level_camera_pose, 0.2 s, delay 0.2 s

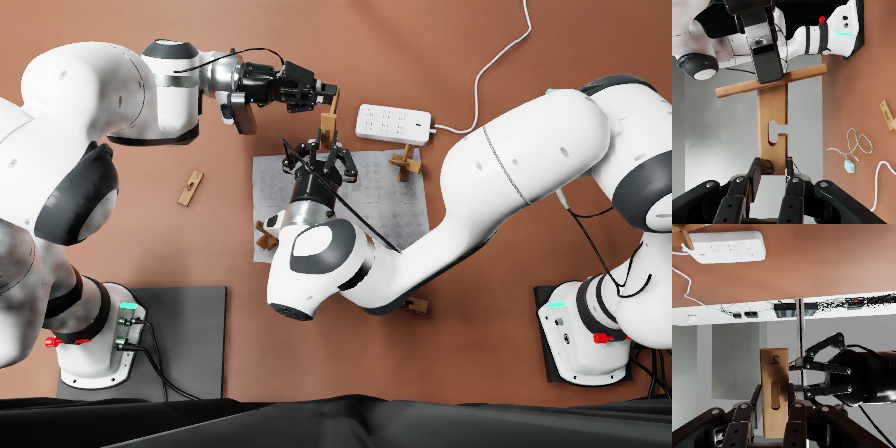R -7 789 446, 16 21 97, -99 0 16, 27. L -2 790 539, 99 0 -16, 0 100 1, 27. Camera 1102, 1 94 33, 100 -1 0
R498697361516521597401500516027 L499698385599500484500600501027

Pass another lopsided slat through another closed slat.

R499699361517517597401500517000 L499697385599500484500600501000
